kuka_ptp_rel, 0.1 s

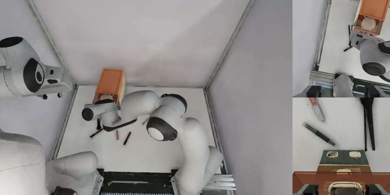R joints 43 32 17 -104 -65 132 -26, 418 234 188, 60 -8 -79, 11 99 -2, 54. L joints 17 -50 -1 -127 -1 77 50, 249 367 574, 0 0 -100, 17 -98 0, 51. Camera -165 -30 1181, 56 -2 -83, 0 -100 2

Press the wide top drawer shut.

R: PTP_REL {A1 -0.78, A2 1.11, A3 -0.35, A4 1.71, A5 0.15, A6 0.53, A7 -1.42}
R: GRIP(56.0)
L: GRIP(51.5)
